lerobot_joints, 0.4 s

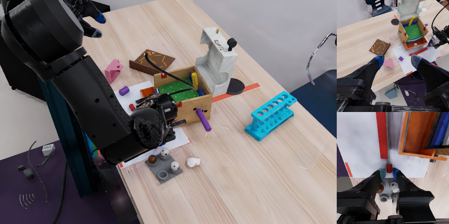R joints 26 37 -71 79 15 36 -37, 197 -95 13, 0 26 -97, 100 0 0, 14. L joints 67 -29 -35 128 -35 -29 14, 172 212 219, 74 -36 -57, -44 -90 1, 66. Camera -18 -644 771, 29 62 -73, 91 -43 0
{"right_j1.pos": 26.2, "right_j2.pos": 36.6, "right_j3.pos": -71.5, "right_j4.pos": 78.9, "right_j5.pos": 15.4, "right_j6.pos": 35.7, "right_j7.pos": -37.1, "right_grip.pos": 15, "left_j1.pos": 67.1, "left_j2.pos": -29.4, "left_j3.pos": -35.3, "left_j4.pos": 127.6, "left_j5.pos": -35.0, "left_j6.pos": -29.4, "left_j7.pos": 13.7, "left_grip.pos": 70}

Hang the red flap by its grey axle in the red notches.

{"right_j1.pos": 26.5, "right_j2.pos": 38.2, "right_j3.pos": -70.9, "right_j4.pos": 83.4, "right_j5.pos": 17.7, "right_j6.pos": 36.0, "right_j7.pos": -40.7, "right_grip.pos": 0, "left_j1.pos": 67.1, "left_j2.pos": -29.4, "left_j3.pos": -35.3, "left_j4.pos": 127.6, "left_j5.pos": -35.0, "left_j6.pos": -29.4, "left_j7.pos": 13.7, "left_grip.pos": 72}
